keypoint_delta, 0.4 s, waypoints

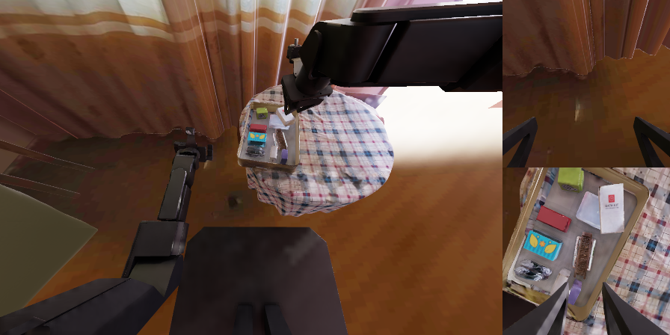R 118 261 337, -8 95 29, 96 -1 28, 34. L -237 500 398, -8 51 86, 99 14 1, 99. Base. Camera 418, 0 87 50, 100 0 0

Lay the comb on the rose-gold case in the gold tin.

R504498500504499503496499500 L500500500500501500500501500 B500500500
